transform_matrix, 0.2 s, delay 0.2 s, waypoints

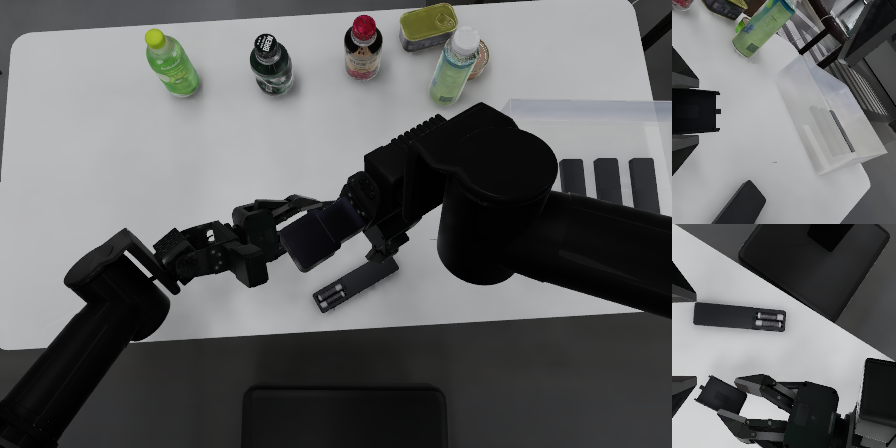R 423 -23 205, -14 17 -98, 82 57 -1, 56. L 469 50 88, 34 -86 -38, -85 -11 -52, 37. Camera 304 1 853, 20 2 -98, 1 -100 -2
right matrix: -0.554 0.821 -0.136 0.423 0.803 0.570 0.174 -0.023 0.221 -0.013 -0.975 0.205; gripper: 0.056
left matrix: -0.405 -0.847 0.344 0.469 -0.505 -0.107 -0.857 0.050 0.763 -0.520 -0.384 0.088; gripper: 0.037

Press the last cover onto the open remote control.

right matrix: -0.557 0.817 -0.149 0.391 0.791 0.577 0.205 0.030 0.254 -0.004 -0.967 0.253
left matrix: -0.853 -0.314 0.417 0.454 -0.457 0.064 -0.887 0.053 0.251 -0.947 -0.198 0.131; gripper: 0.022
